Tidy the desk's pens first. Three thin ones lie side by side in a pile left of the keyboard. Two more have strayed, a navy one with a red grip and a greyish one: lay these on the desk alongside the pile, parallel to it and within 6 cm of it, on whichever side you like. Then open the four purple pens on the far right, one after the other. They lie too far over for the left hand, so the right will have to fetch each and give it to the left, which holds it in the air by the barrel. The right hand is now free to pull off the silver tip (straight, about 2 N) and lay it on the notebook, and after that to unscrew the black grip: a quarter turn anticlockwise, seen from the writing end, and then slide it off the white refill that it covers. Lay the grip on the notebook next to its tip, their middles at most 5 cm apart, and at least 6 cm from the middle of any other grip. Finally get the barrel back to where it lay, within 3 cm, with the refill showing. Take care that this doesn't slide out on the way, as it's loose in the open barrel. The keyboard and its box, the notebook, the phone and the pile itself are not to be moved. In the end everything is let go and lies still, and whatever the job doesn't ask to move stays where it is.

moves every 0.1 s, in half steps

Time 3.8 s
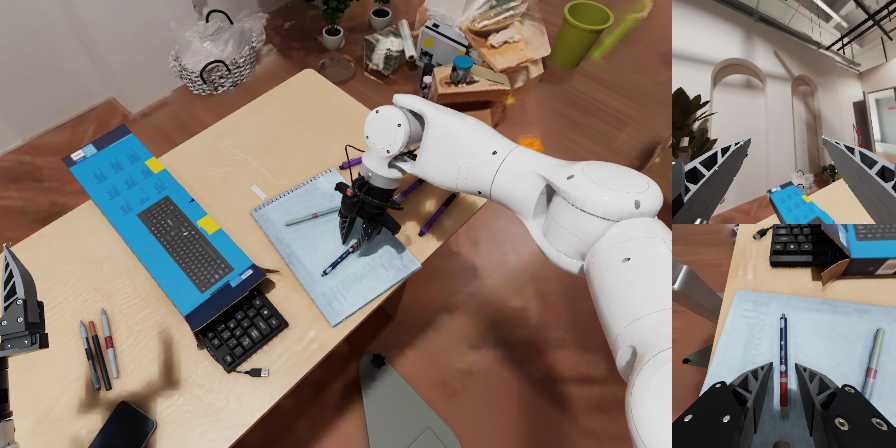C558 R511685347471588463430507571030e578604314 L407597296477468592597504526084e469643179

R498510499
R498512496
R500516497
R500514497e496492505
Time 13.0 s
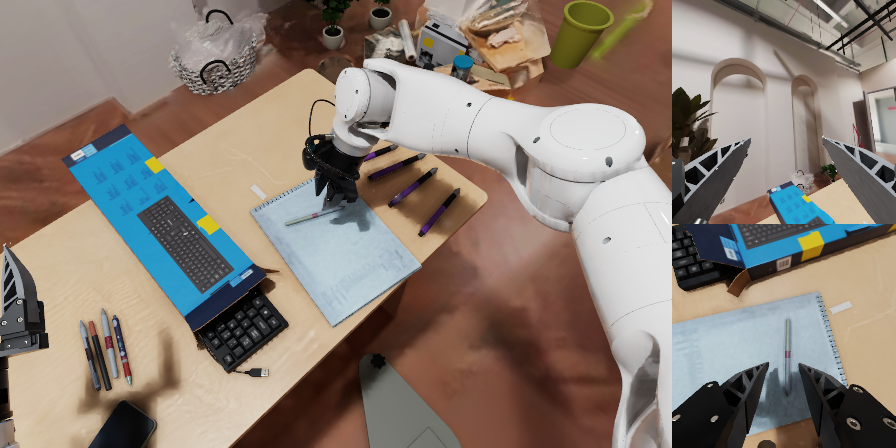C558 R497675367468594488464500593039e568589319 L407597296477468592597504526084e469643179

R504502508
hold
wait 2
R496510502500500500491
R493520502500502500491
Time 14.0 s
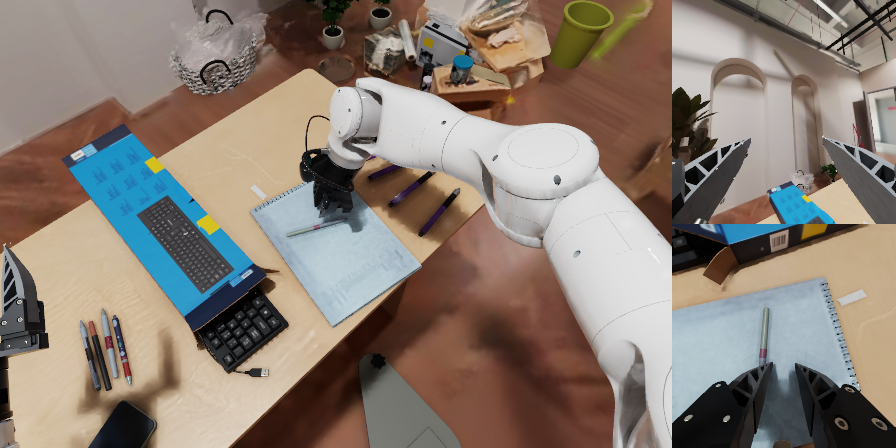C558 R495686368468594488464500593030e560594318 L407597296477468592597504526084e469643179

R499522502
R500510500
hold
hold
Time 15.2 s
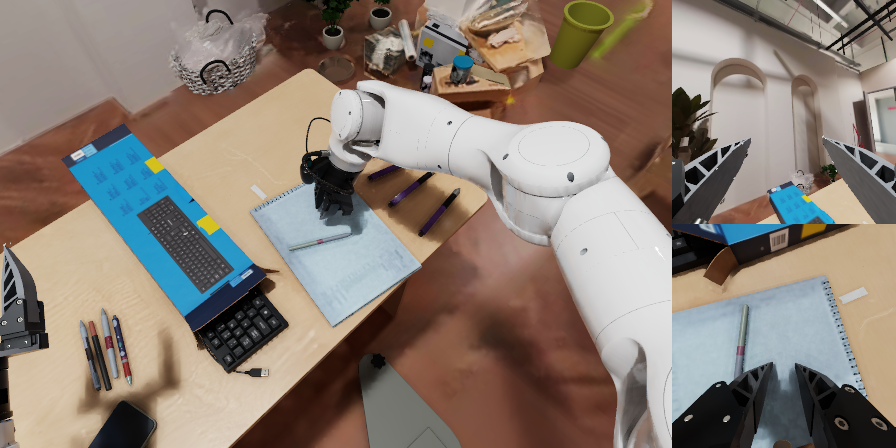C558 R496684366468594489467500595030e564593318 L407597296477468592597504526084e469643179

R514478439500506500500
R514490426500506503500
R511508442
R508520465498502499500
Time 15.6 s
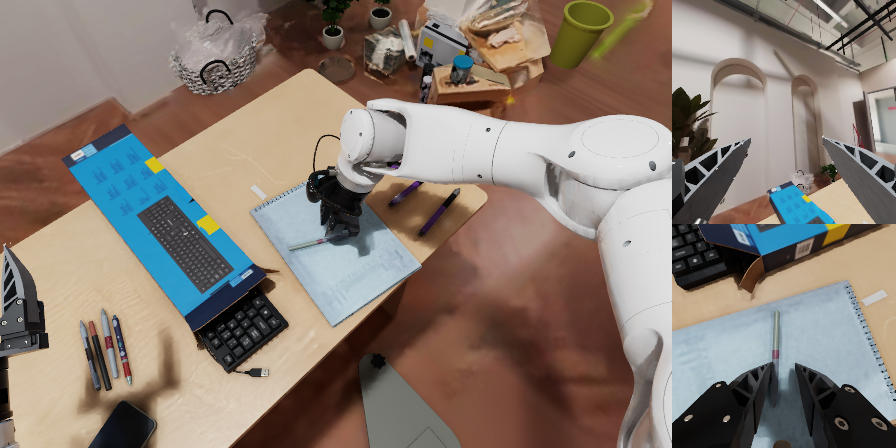C558 R499684355467594490471500596030e577591318 L407597296477468592597504526084e469643179

R503524484
R501526493
R500518500
R500510500
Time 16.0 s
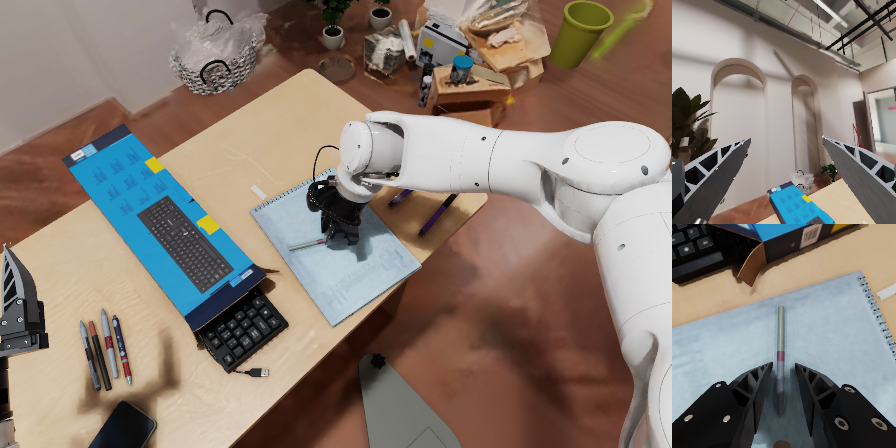C558 R499688354468594490472500596030e577593318 L407597296477468592597504526084e469643179

R500504500
hold
hold
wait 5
R500502497500498500470
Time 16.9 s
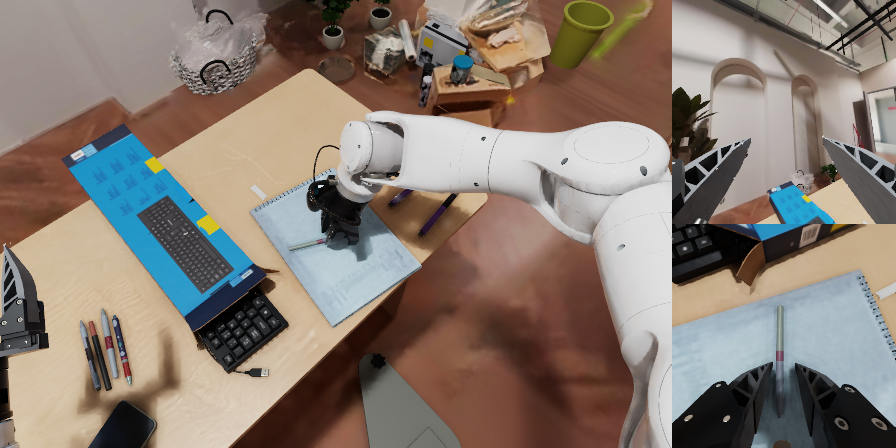C558 R499688354467594490472500596023e577593318 L407597296477468592597504526084e469643179

R500502497500498500470
R503502500500500500483
R503502500500500500493
R503502500500500500493
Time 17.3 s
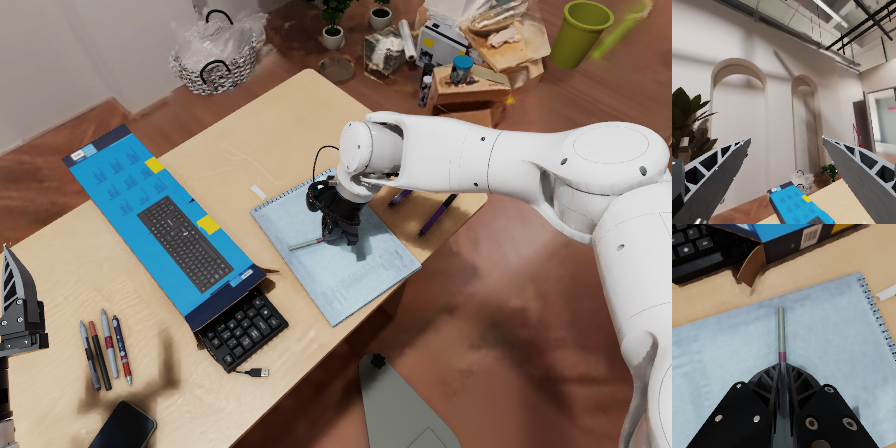C558 R498688354467594490472500596008e577593318 L407597296477468592597504526084e469643179

R503502500500500500493
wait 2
R501490498
R501478498
R482444490502510504493
R466416482504518508493
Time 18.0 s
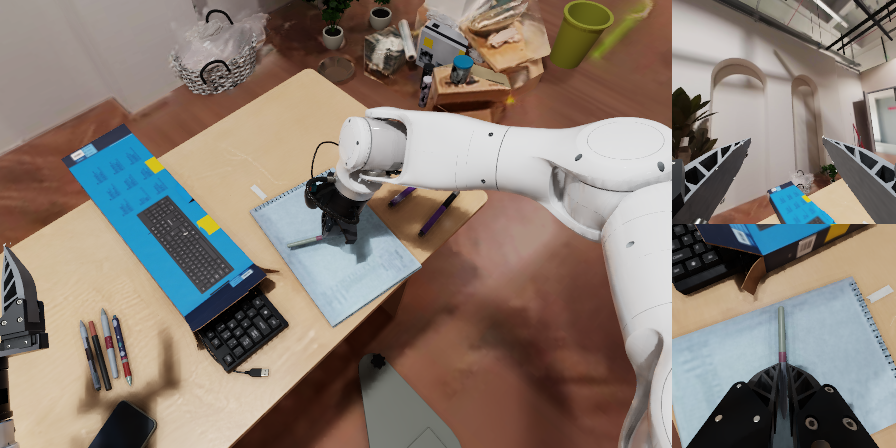C558 R497682352467594493477499597008e580592318 L407597296477468592597504526084e469643179

R438398465504526514493
R423396455503534515493
R404418437497538516493
R396444431493542515493
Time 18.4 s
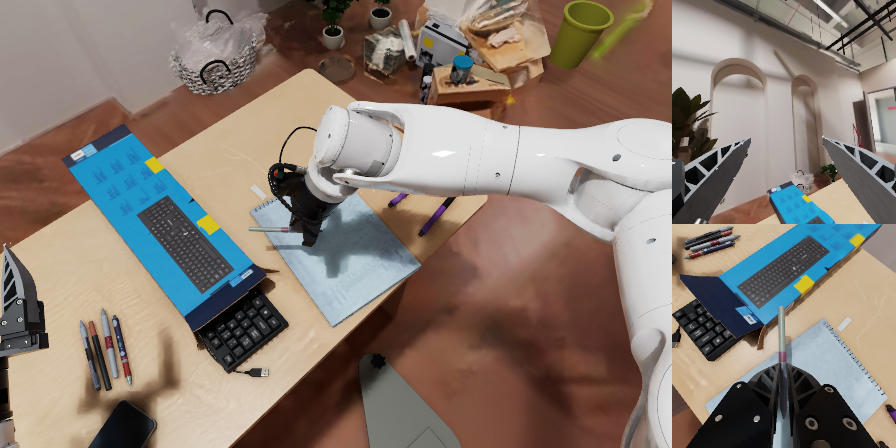C558 R481665343458591505506498600008e581593317 L407597296477468592597504526084e469643179

R385472419486546514493
R378484415482548516493
R374492414479554513493
R362494400476558514493e391560475
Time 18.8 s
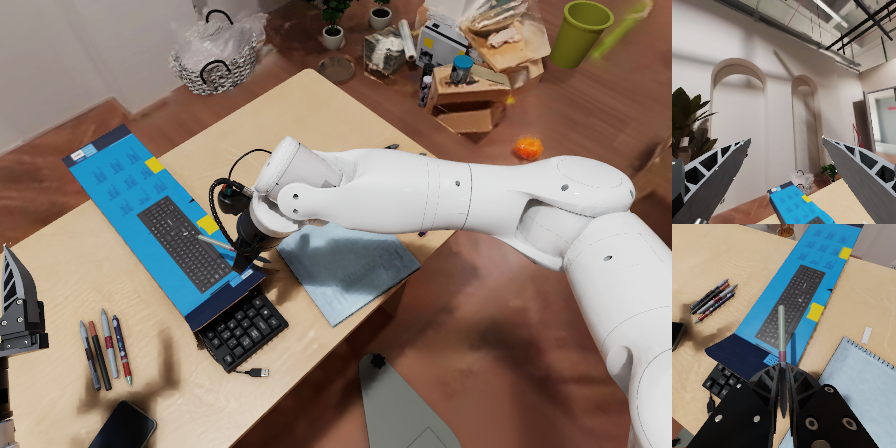C558 R460662330452587510537509593008e568605314 L407597296477468592597504526084e469643179

R358494396475564515493e378550470
R362496397474562513493e373550456
R381516408476548511493
R395532429477544509493
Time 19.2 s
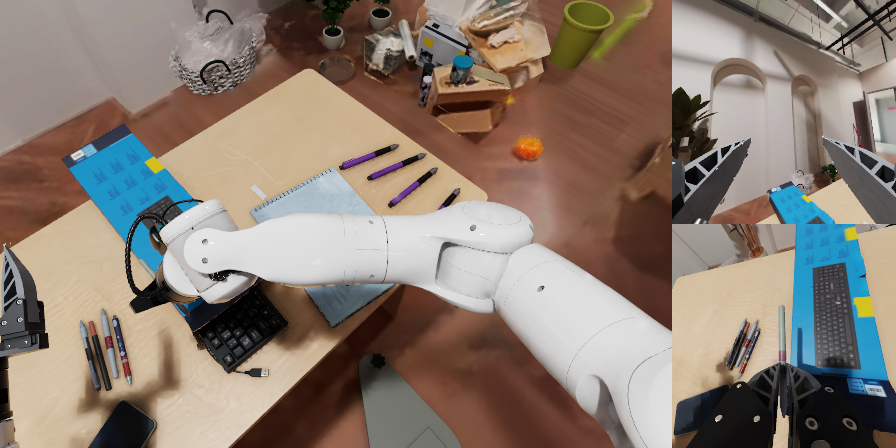C558 R434664311450585516569528567008e545614305 L407597296477468592597504526084e469643179

R407560440476540504493
R415576443475534503493
R439568461480526502493
R459548474486518501493e454512449
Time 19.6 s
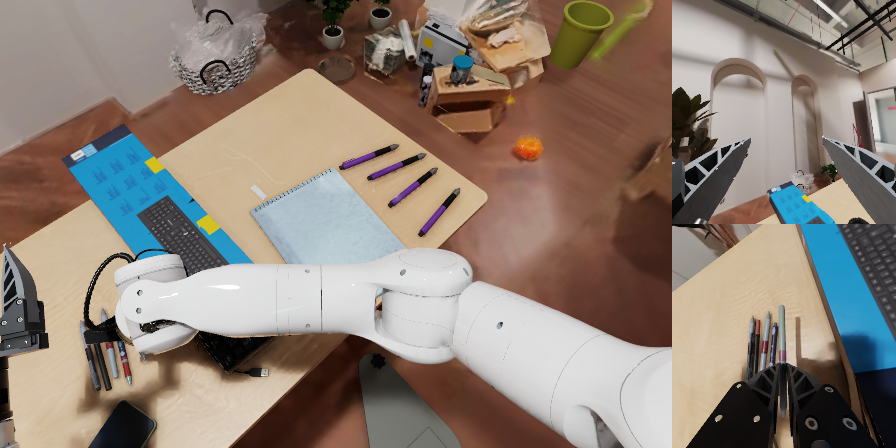C558 R419678301451586514581538546008e529618293 L407597296477468592597504526084e469643179

R478522492494510501493e477508471
R491506498
R498496506
R498494506
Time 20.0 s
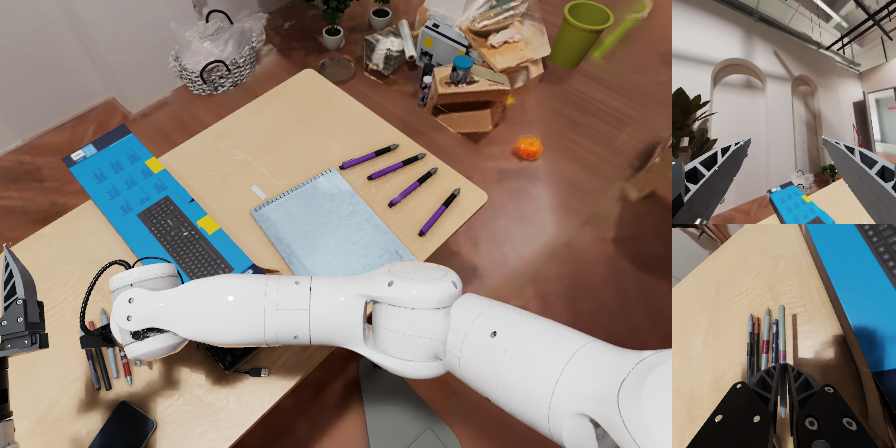C558 R417680299452587513582538543008e527619289 L407597296477468592597504526084e469643179

R498494506
R498494506
R499496504
R499496504
hold
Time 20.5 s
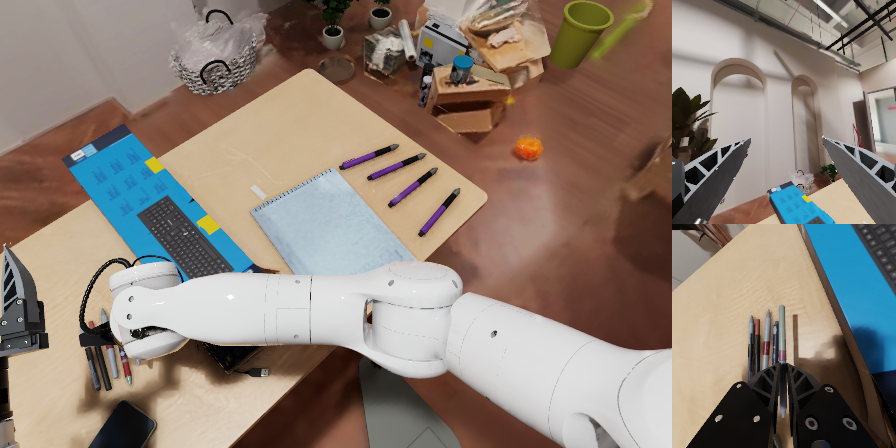C558 R417679300452587514582539542008e527619289 L407597296477468592597504526084e469643179

hold
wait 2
R494508495
R489514491
R486528486
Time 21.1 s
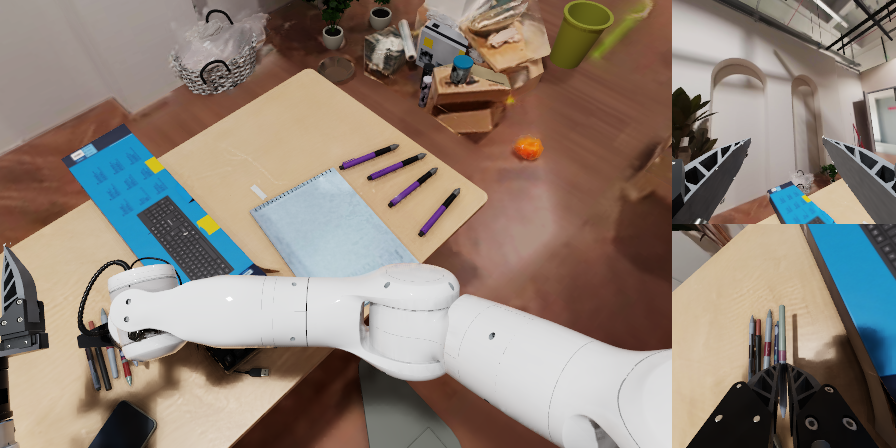C558 R415681299451586514582539542008e525619288 L407597296477468592597504526084e469643179

R484540485498502499493
R490538490
R499532494
R503520497
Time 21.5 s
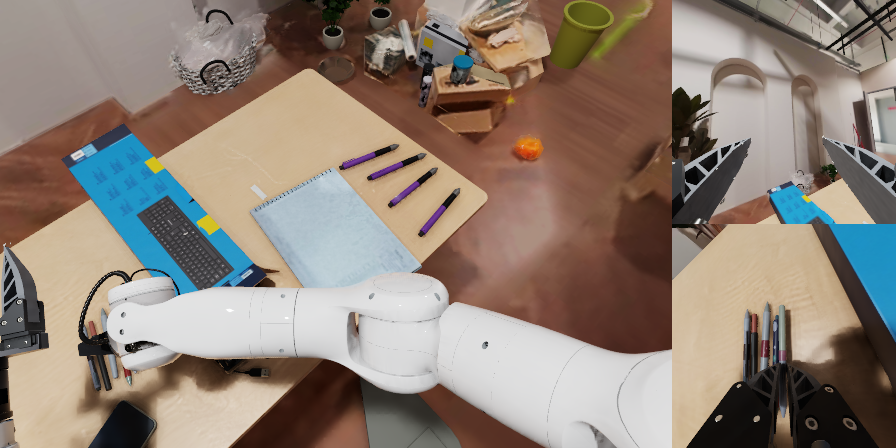C558 R414687298452586514582539541008e523619285 L407597296477468592597504526084e469643179

R503512497
R500504497500498500514
R501504496500498500508
R503504497500500500505
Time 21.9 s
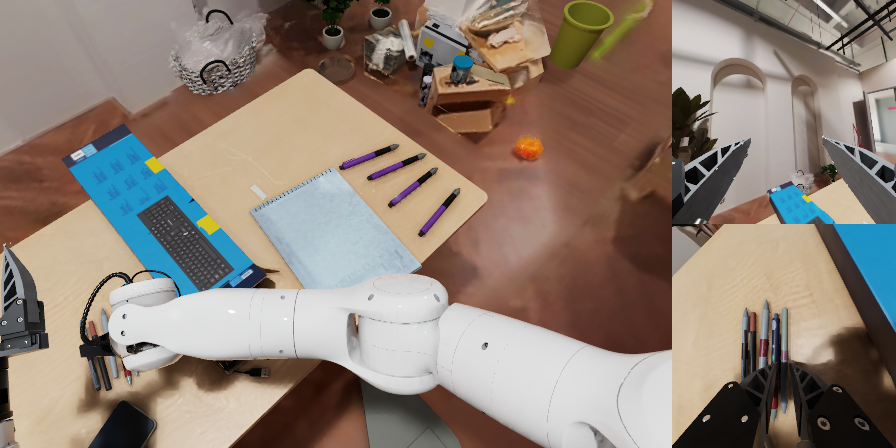C558 R414688298451586513582540541016e523619285 L407597296477468592597504526084e469643179

R501504498
hold
hold
hold
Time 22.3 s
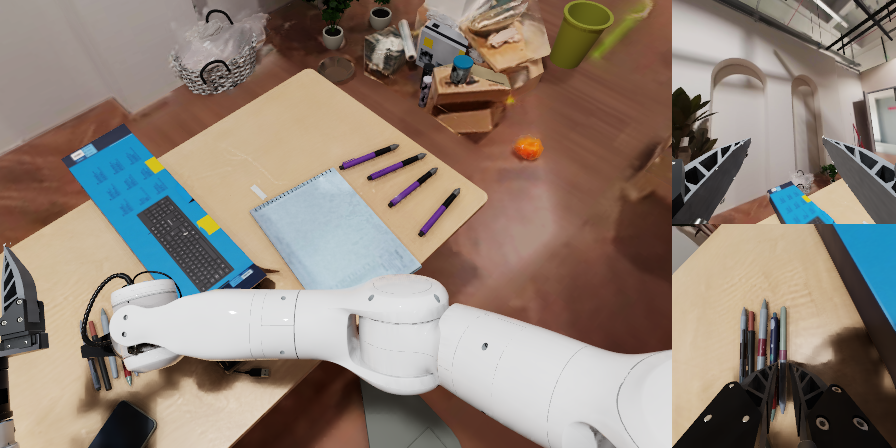C558 R414688298452586514582540541016e523619285 L407597296477468592597504526084e469643179

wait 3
R505490497
R511482496
R530454504500504503500
R547432512500506503500
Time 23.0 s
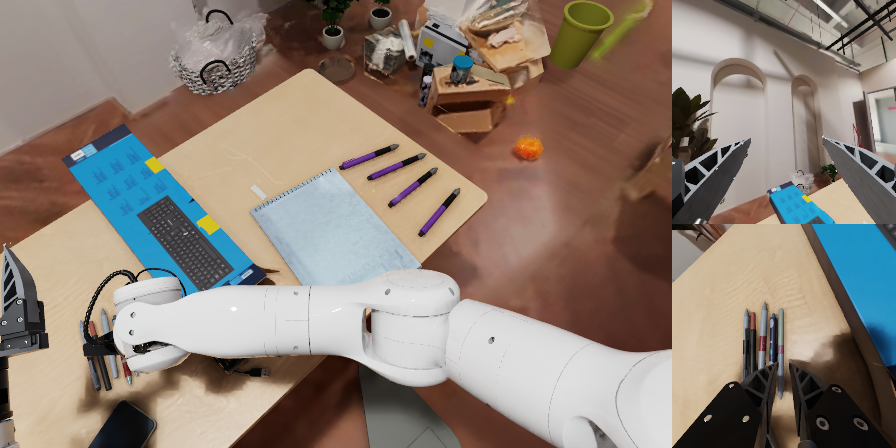C558 R419682298452586515583539540016e528621288 L407597296477468592597504526084e469643179

R562410528501510508514
R573398537501516511514
R590414548500520510508e588522531
R596432550496520507500e589520524
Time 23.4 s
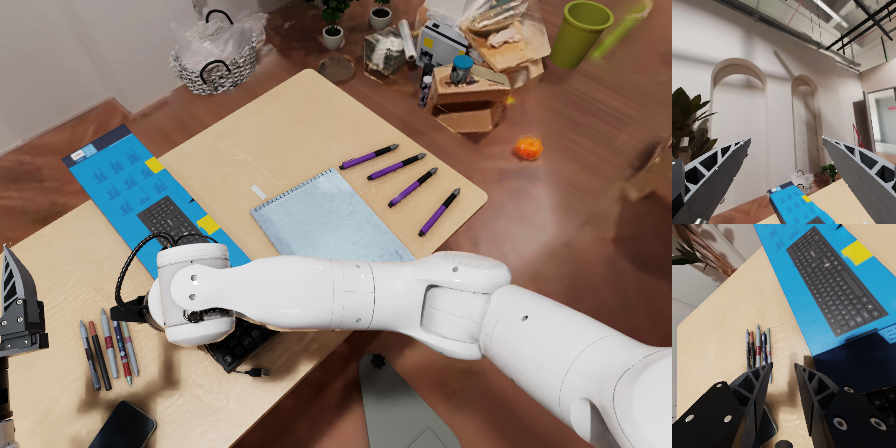C558 R435665306449584521585544530029e545624296 L407597296477468592597504526084e469643179

R611466560493522502500
R620486565490524500500
R626500567488526498500 L504504501500500500460
R625498569488524498500 L507506504497502500460
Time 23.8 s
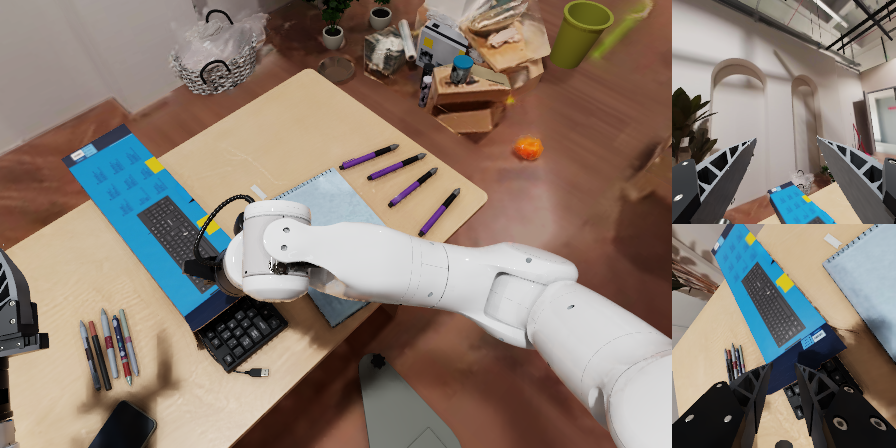C558 R459662319453586523588545512029e565626300 L407597297477468592597504525061e469643178

R628500568487524497500 L537530512490510502466
R626500570488526495500 L563550521485516506485
R626502570488526495500 L588576528479520506495
R628502568491526495500e600450507 L603586532476524507500
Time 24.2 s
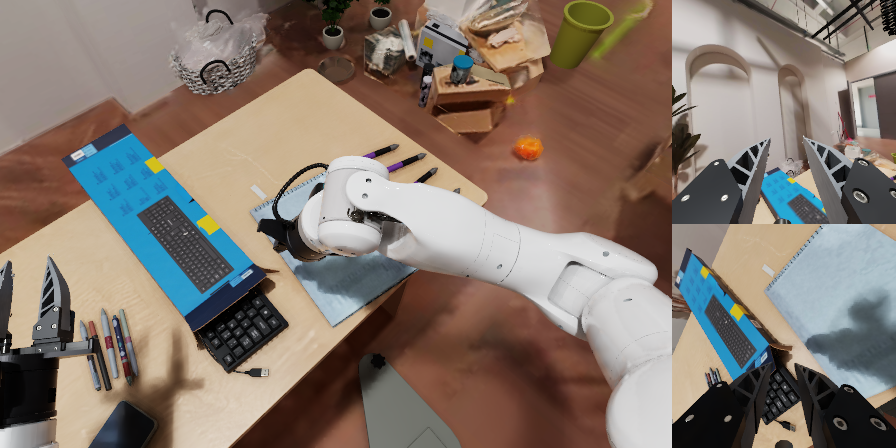C558 R485663333460589522590543492029e585621301 L421608301489478597599510513037e470643175

R628510568492528491500e589444508 L610592536474526507500
R628516568493528484500 L609592535474526507500
R625524569491528480500 L610590533474528507500
R626528570489528478500 L609592535474526507500
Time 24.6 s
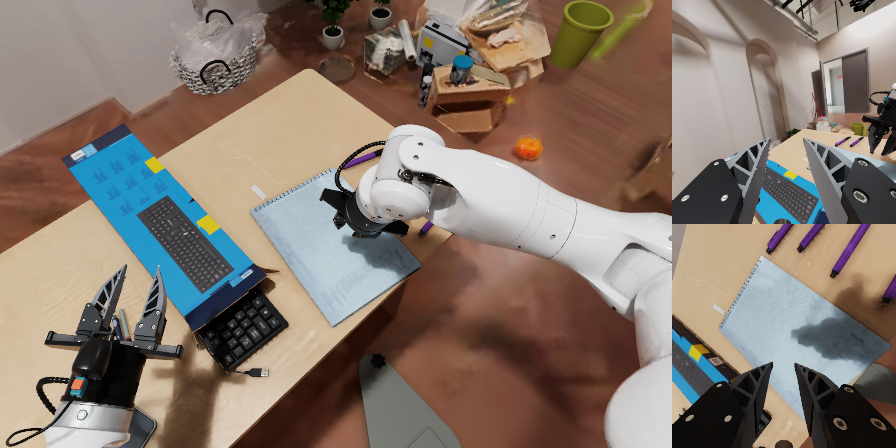C558 R510667346475594522591531472029e599612302 L443627308508497600598516492037e469642173

R626528567491530480500 L607590536472526508500
R627528566492530478500 L609588535474528507500
R627528566491530477500e522462508 L606588535475526508500
R626528567491530477500e514466511 L606588535475526508500
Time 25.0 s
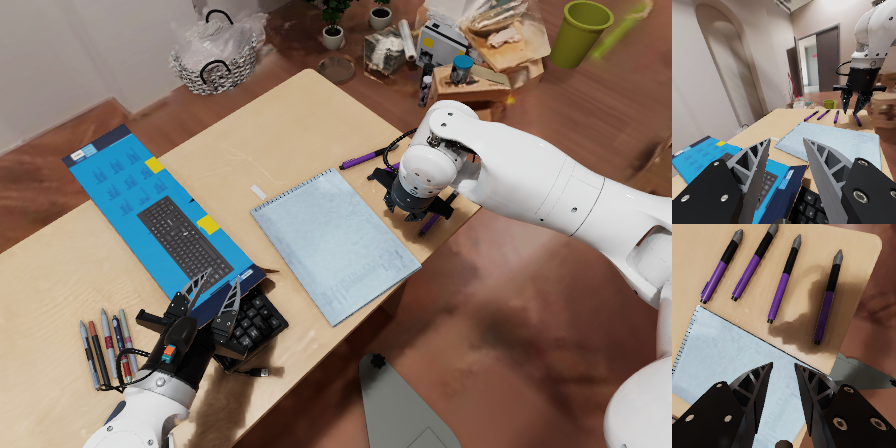C558 R536674359495598519586514452029e604606302 L465646315526517595594518471037e467642178

R624526566492528478500 L598572547479522506500
R618526558491526480500 L587558558483516504500
R584518543494520485500 L568534569492510501500
R552512527496514492500 L549518576
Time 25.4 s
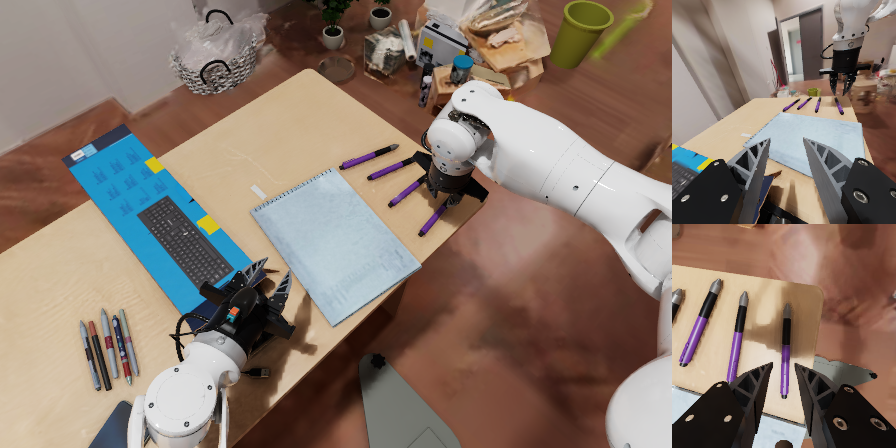C558 R556678369509599515579502439029e603604304 L480656325535527590590517460037e468643189

R521506509497506497500 L527506553
R507500504e502480507 L517502530
Re504482508 L504502511
R506498502 L503500505
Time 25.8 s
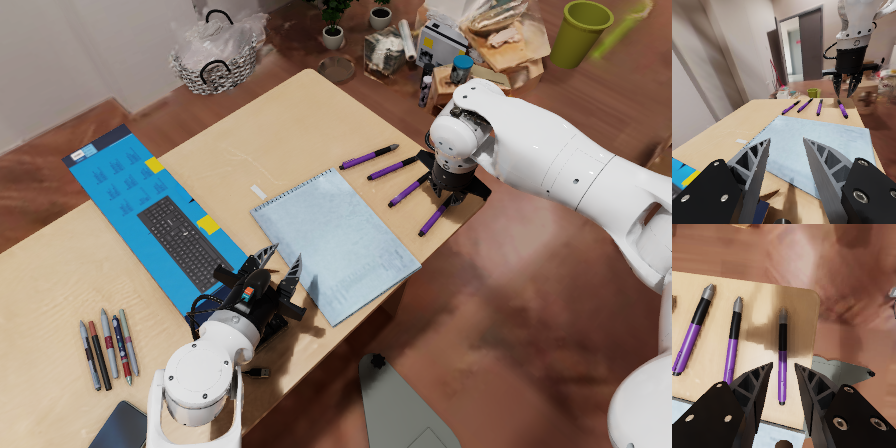C558 R558679370510599513577500437029e603602305 L483658332535527590590517460037e470643196

hold
hold
hold
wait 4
R500510503
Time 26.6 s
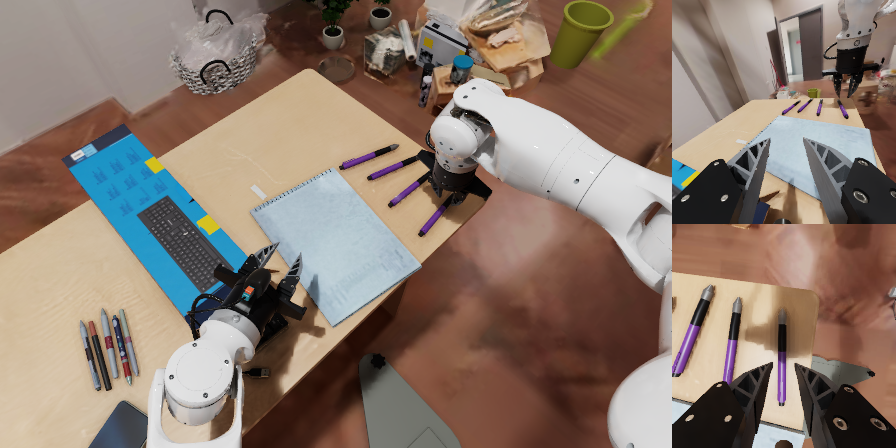C558 R558679371511599513577500436029e603602305 L484658333535527590590517460037e470643196

R500520503
R500538503
R503552503500502500500
R504548501
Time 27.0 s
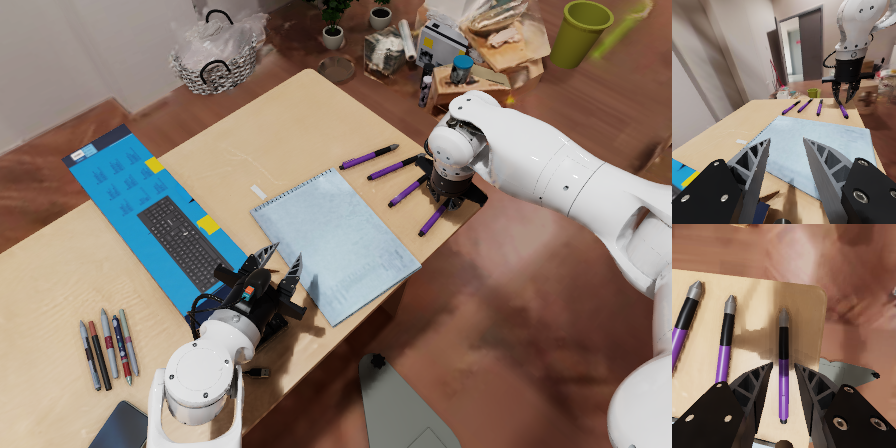C558 R559686372510599514576501436029e601604305 L484658333535527590590517460037e470643196

R504536501
R502520501e495496506
R500512497e498490506
hold
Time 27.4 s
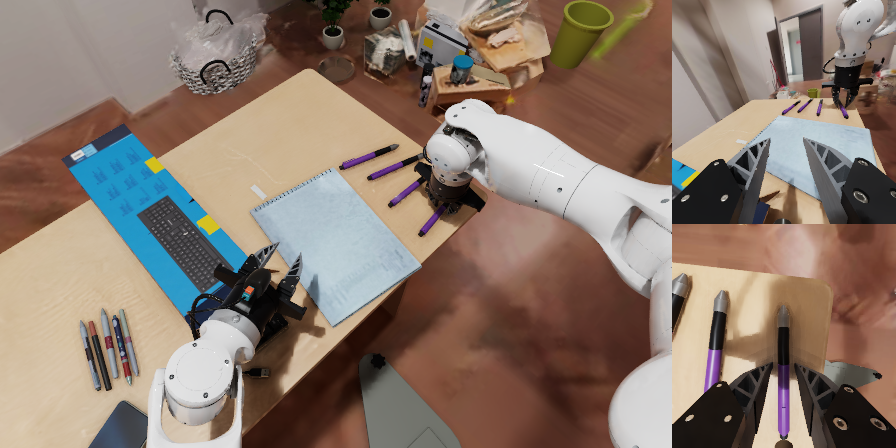C558 R559690372510599513576501435029e600604305 L484658333535527590590517460037e470643196

R503504500
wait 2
R501504498
R501504498
R501504498
R501504498
R501502498500500500471
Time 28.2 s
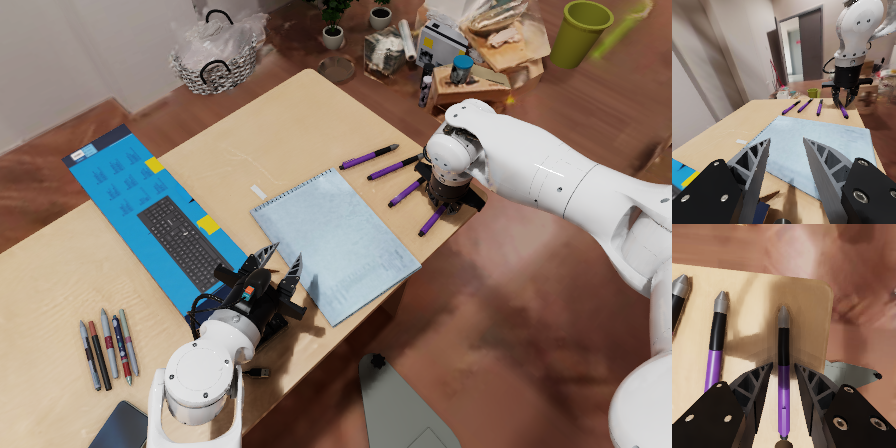C558 R559690372510599513576501435029e600604305 L484658333535527590590517460037e470643196

R501502498500500500471
R500500497498498499484
R500500497498498499487
R497488497500500500487
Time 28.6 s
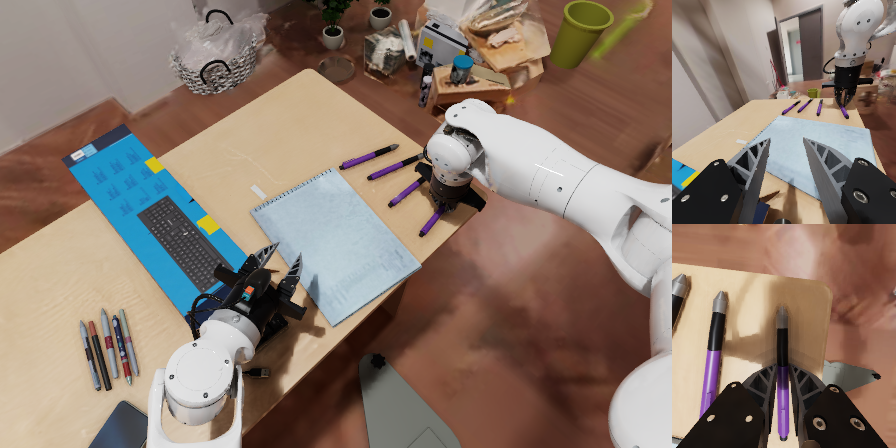C558 R559689372511599513577500436013e601604305 L484658333535527590590517460037e470643196

R494478495500500500487
R470450489502496501490
R447430485505494504490e508470509
R416418480508490506490e498474512
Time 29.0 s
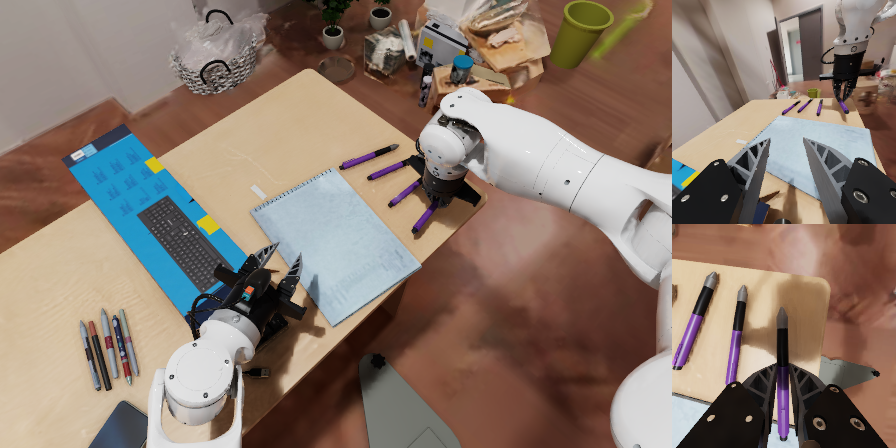C558 R552679369509598515578502437013e601601306 L484658333535527590590517460037e470643196

R403420470507488504490
R386424466509486505490
R379428465511484506490
R374438464511484506490
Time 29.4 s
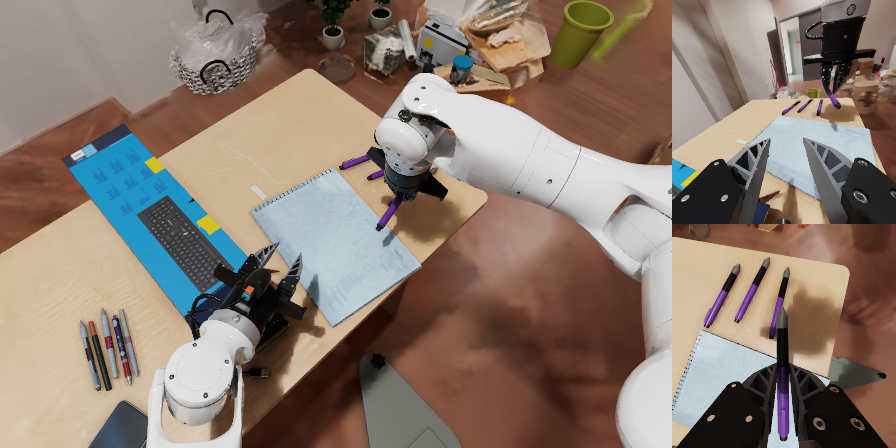C558 R533666363506598520582506444013e596601309 L484658333535527590590517460037e470643196

R371444462509484508490e443478531
R370456460511484506490
R371464462512484505490
R377478454510484503490
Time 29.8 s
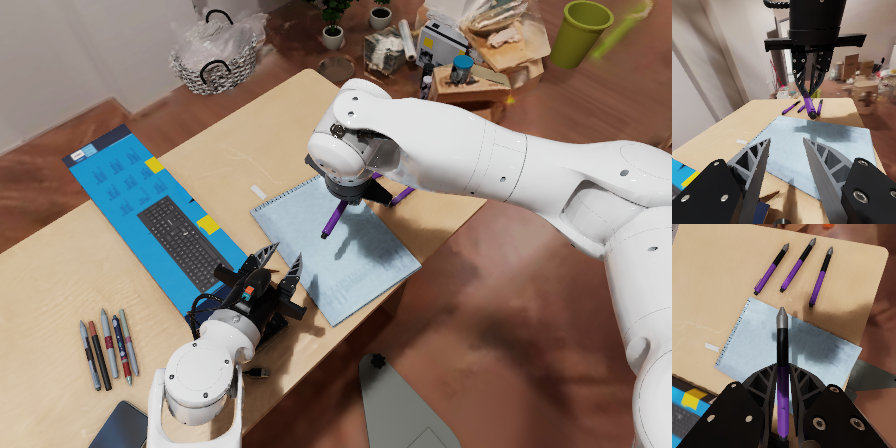C558 R507658355500596527587514453013e583598315 L484658333535527590590517460037e470643196

R387484454510486503490
R418494448506490502490
R445498444503494503490
R465502451
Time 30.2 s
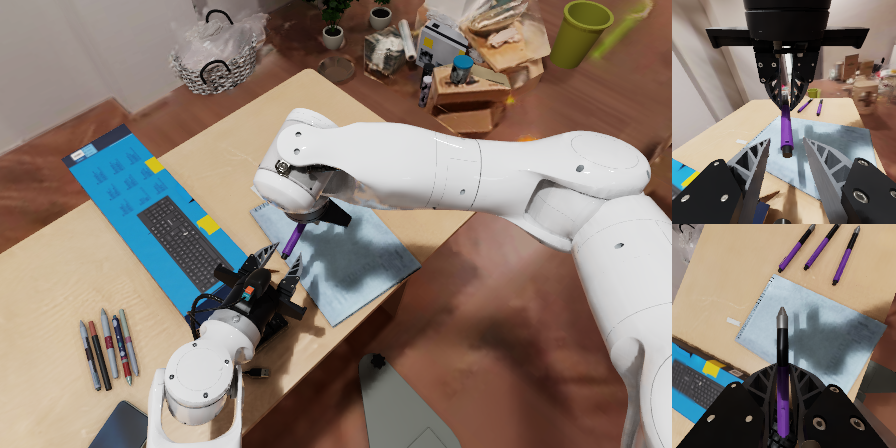C558 R489657344496595532590518459013e571596317 L484658333535527590590517460037e470643196

R473502454e479480506
R486500473e486474507
R492496488
R497496497
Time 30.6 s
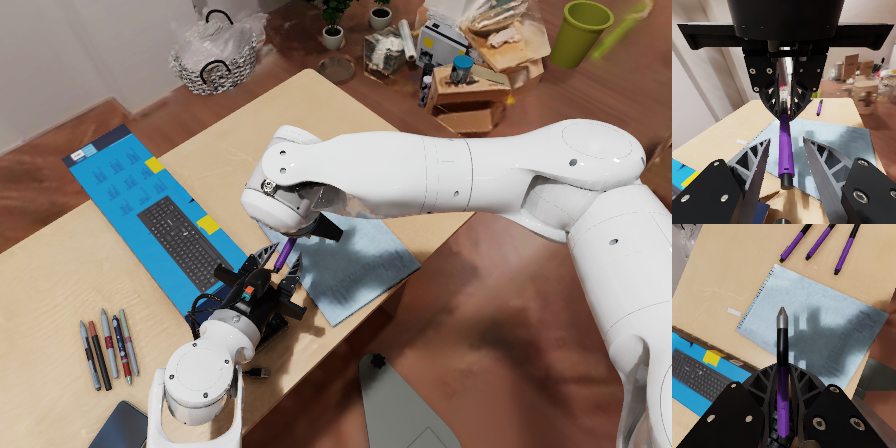C558 R487657340496595532590518460013e569593318 L484658333535527590590517460037e470643196

R497496497
R497496497
R497496497
R497498497
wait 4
L497500500
hold
